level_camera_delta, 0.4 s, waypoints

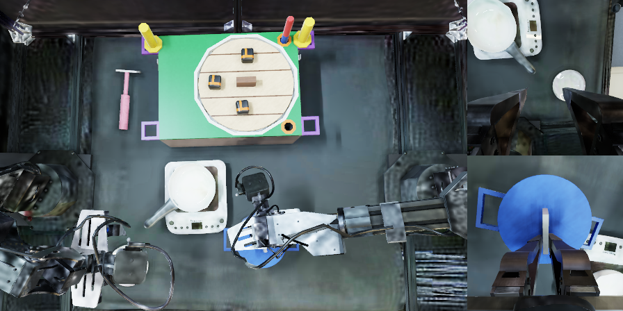R 50 743 -95, -7 99 -14, -96 -11 -25, 5. L -226 637 -109, 22 97 -3, -4 -3 -100, 43. Camera 851, -1 99 11, 100 1 0

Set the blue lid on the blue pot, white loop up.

R504502508500500500495 L537547545499440519501
